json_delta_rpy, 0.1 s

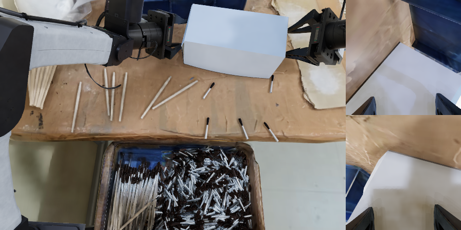R 461 -245 76, 35 63 -69, -93 17 -32, 59. L 500 18 57, 51 -70 -49, 60 -11 79, 58. Camera 59 10 553, 39 4 -92, 4 -100 -2

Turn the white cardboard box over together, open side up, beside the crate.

{"right": {"position": {"x": 0.9, "y": 2.5, "z": -0.3}, "rotation": {"roll": -0.2, "pitch": -0.1, "yaw": -0.1}, "grip": 0.61}, "left": {"grip": 0.60}}
